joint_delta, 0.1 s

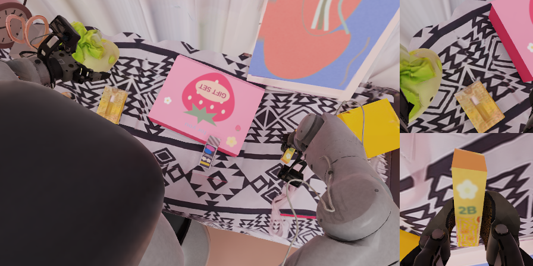R joints 20 -73 -74 -71 -115 -10 -32, 472 -270 67, 4 0 -100, -6 100 0, 25. L joints 109 -80 -122 -133 50 -30 -60, 356 335 251, 78 -24 -57, -29 -96 2, 121. Camera 182 -94 1009, 18 10 -98, 52 -86 1

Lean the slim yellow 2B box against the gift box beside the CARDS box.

R499506505500496497498475
